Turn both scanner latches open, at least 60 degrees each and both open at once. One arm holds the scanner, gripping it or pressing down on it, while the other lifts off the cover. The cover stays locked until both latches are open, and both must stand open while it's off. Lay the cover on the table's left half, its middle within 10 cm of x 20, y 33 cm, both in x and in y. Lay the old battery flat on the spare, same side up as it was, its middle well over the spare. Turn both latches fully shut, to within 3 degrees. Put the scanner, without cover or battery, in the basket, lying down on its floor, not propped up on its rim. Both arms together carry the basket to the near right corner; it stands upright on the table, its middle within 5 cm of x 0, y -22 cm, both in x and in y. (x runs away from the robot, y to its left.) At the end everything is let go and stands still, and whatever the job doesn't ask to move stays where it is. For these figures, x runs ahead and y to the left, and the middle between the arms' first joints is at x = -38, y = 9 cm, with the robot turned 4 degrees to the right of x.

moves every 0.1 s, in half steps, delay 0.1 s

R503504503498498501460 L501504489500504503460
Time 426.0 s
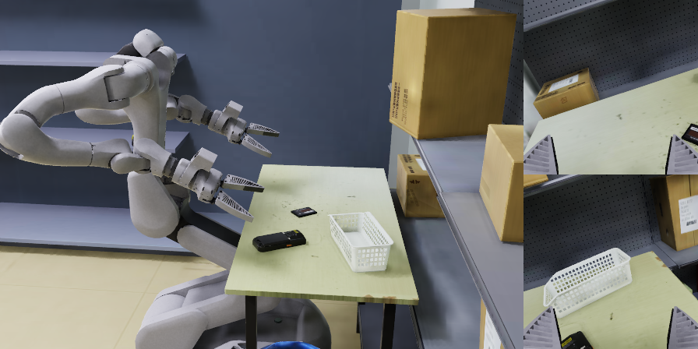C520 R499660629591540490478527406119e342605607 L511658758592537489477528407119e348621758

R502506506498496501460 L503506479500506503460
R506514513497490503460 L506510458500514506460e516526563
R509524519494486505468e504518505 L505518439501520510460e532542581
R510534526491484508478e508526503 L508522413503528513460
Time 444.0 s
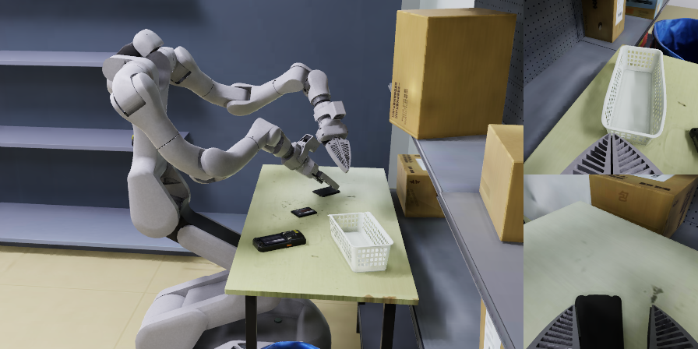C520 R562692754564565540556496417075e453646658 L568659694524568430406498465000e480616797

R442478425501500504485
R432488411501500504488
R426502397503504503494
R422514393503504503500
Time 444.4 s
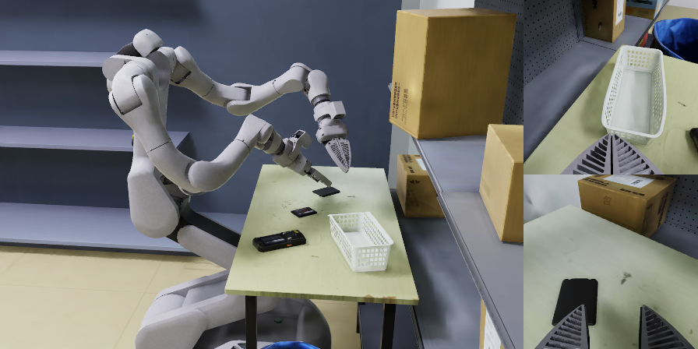C520 R554685737566564539553496416057e446652645 L568659694524568430406498465000e480616797

R416520393503504503500
R416518390503504503500
R415518391503504503500
R416518393503504503500
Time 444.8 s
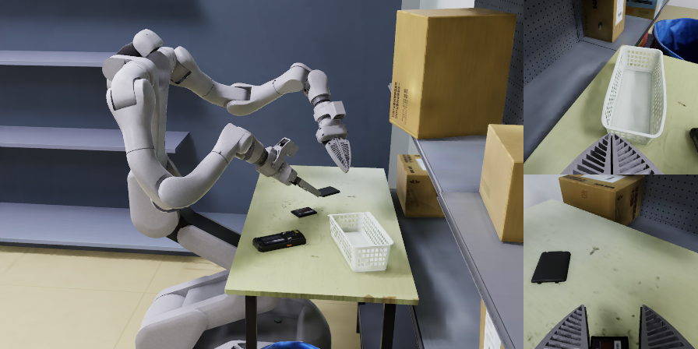C520 R542684712570562536549496413057e430655627 L568659694524568430406498465000e480616797

R415520397504504505500e397466383
R415520397504504505500e390448381
R415520394503504503500
R409524396504504505500
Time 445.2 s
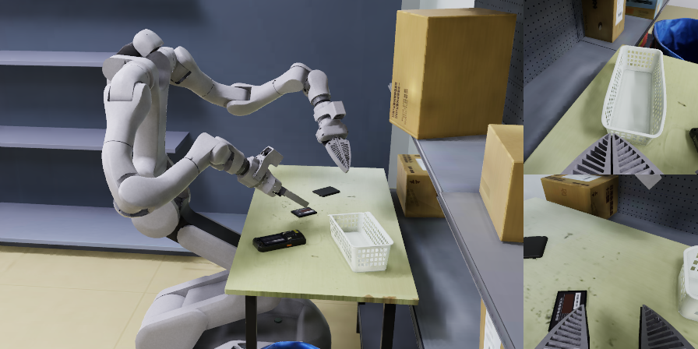C520 R531683688573560533544496410057e410648604 L568659694524568430406498465000e480616797

R409526394502504506500
R408532395501504507500
R409544415502502509500
R414550421502502509500e378432503
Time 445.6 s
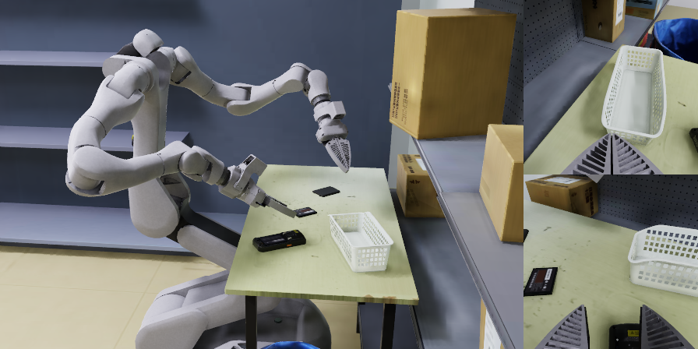C520 R520682665576557530540496408057e388627587 L568659694524568430406498465000e480616797

R430556439502502509500e404468521
R447560458505504509500
R479536479
R492526491
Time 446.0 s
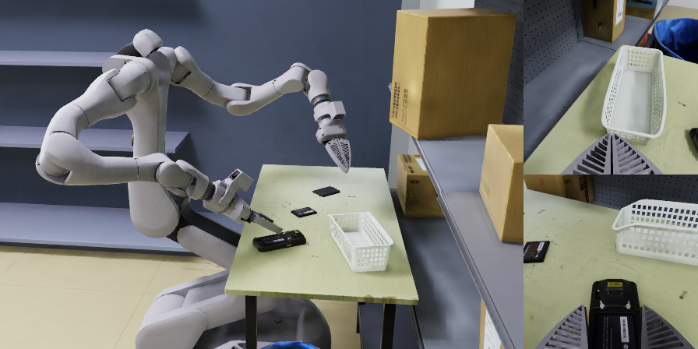C520 R510690653575559530539497408057e372619589 L568659694524568430406498465000e480616797

R496516501
R500504503
hold
hold
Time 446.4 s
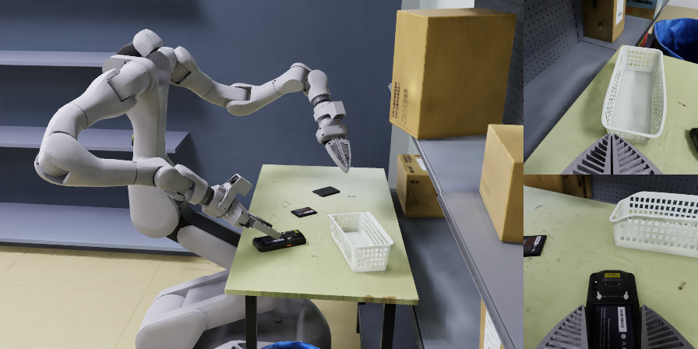C520 R510692653575559530539498408057e372619589 L568659694524568430406498465000e480616797

hold
R498504501
R498504501
R497510500
R497514500500498503500
R499514498
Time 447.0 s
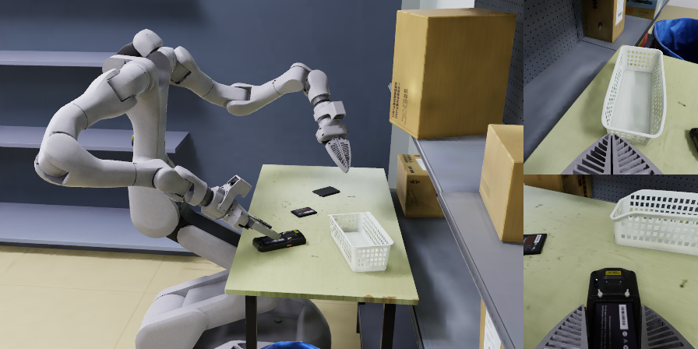C520 R509693653574559530539498408057e372619589 L568659694524568430406498465000e480616797

R497516500
R496516501
R500510500
R500506500
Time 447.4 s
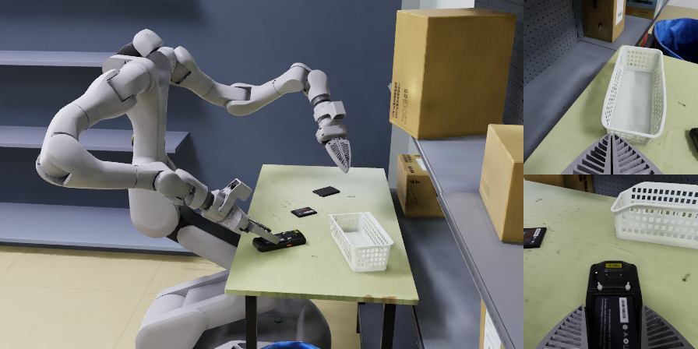C520 R509696653574560531539499408057e372620589 L568659694524568430406498465000e480616797

R497508500
R496508498
R496508498
R496508498501500502495
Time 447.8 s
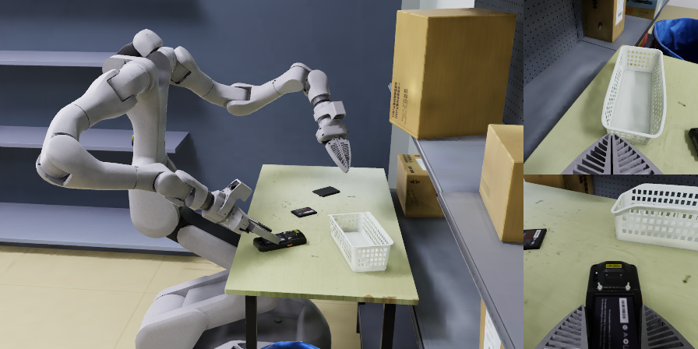C520 R509696653574559531540499408057e372620589 L568659694524568430406498465000e480616797

R496508498501500502495
R495508497498500501495
R494508500500500503495
R494508500500500503495
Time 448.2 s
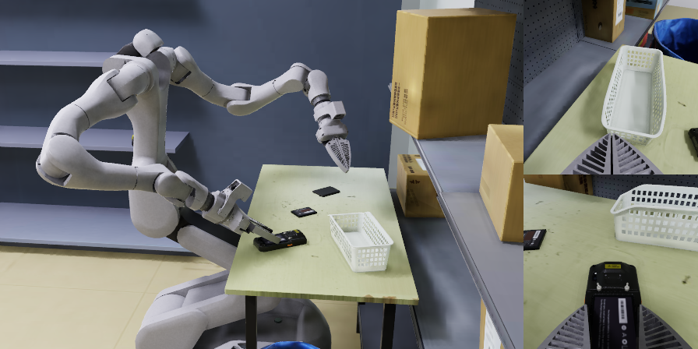C520 R510696653574559531540499408050e372620589 L568659694524568430406498465000e480616797

R493508498500502503495
R495508497500502503495
R494508500500500503495
R494508500501500502495
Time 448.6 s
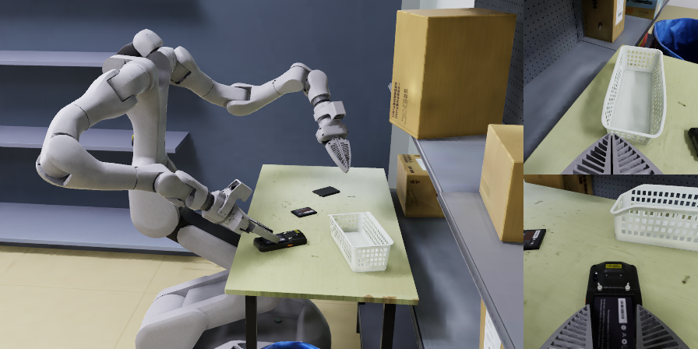C520 R510696653574559531540498408045e372620589 L568659694524568430406498465000e480616797

R494508500501500502495
R494506500500500503507
R494506500
R494508500
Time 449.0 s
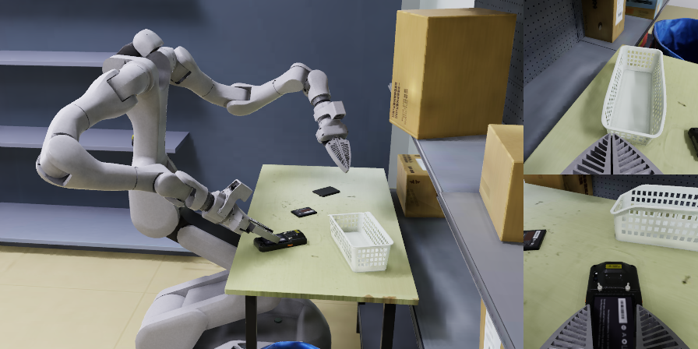C520 R510696653574559531540498408045e372620589 L568659694524568430406498465000e480616797

R494508500
R494508500
R494508500
R494508500
R494508500
R494506500
R494504500
R494500500
R494496500
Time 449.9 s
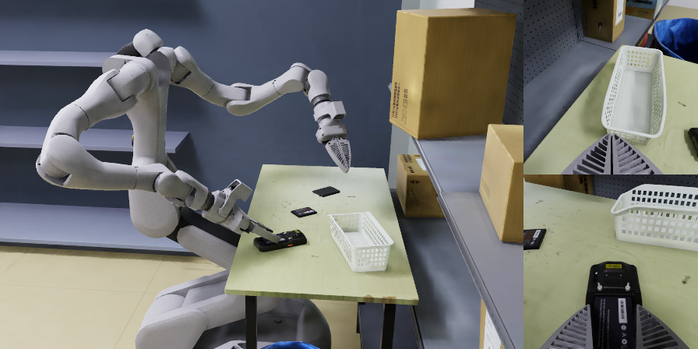C520 R510696653574559531540498408045e372620589 L568659694524568430406498465000e480616797

R494486502
R494478505
R497480521
R502480536
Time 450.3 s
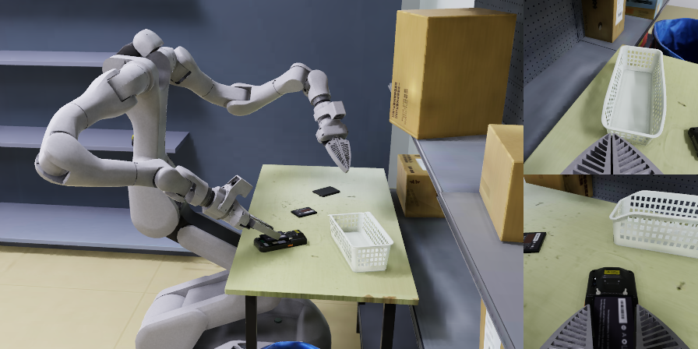C520 R510693652574560530540497408045e373619588 L568659694524568430406498465000e480616797

R523482562504496502500
R539486583503494500500
R561480590500494497500
R572476597502494496500e597596535
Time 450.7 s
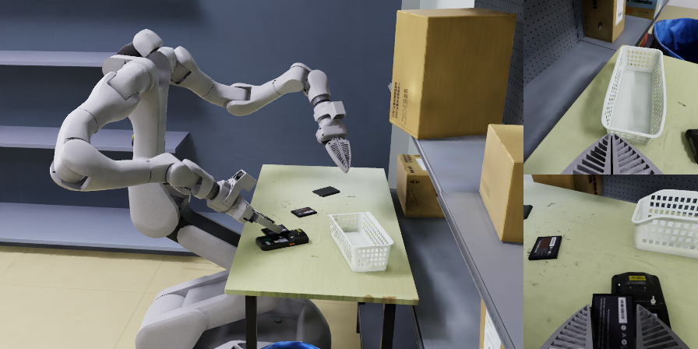C520 R512693665572562532542499409045e383625588 L568659694524568430406498465000e480616797

R581470602503494495500e594612564
R581472604503494495500
R582474599502496493500
R580476600502496493500
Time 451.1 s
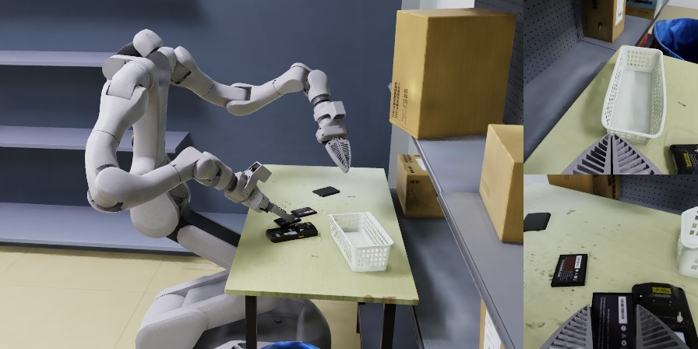C520 R525693689570562536547499412045e403645601 L568659694524568430406498465000e480616797

R570482598502496496500
R562486592502496496500
R545494575
R530504559
